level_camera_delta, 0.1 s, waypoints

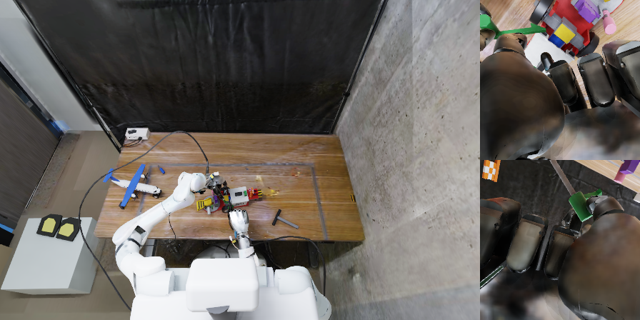R -31 1223 516, -26 55 80, -15 79 -59, 14, tips -24 -150 235, -24 -171 237, -7 -144 142, 13 -146 138, 32 -150 128. L -61 1202 571, 25 88 -40, 8 39 92, 27, tips -32 151 231, -33 185 232, -12 152 144, 5 158 133, 24 162 123. Camera 1373, 2 83 55, 100 -2 0

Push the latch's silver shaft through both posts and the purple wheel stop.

R499500500502501500486r500500500l500500500 L477502506492487486503t500500500i500499500m500500500
